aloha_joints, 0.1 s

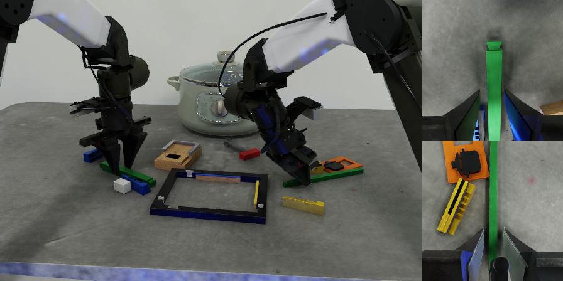R joints 35 126 93 -62 31 100, 379 -146 12, 22 -45 -86, -90 -44 0, 22. L joints -14 118 87 -58 -1 -73, 377 203 19, -1 0 -100, 86 -52 -1, 28. Camera -338 -46 368, 93 9 -37, 10 -99 0
[-0.250, 2.057, 1.515, -1.005, -0.015, -1.273, 0.32, 0.616, 2.191, 1.630, -1.076, 0.543, 1.745, 0.25]

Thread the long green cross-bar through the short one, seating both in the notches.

[-0.246, 2.057, 1.511, -0.991, -0.010, -1.268, 0.07, 0.619, 2.197, 1.632, -1.072, 0.542, 1.748, 0.00]
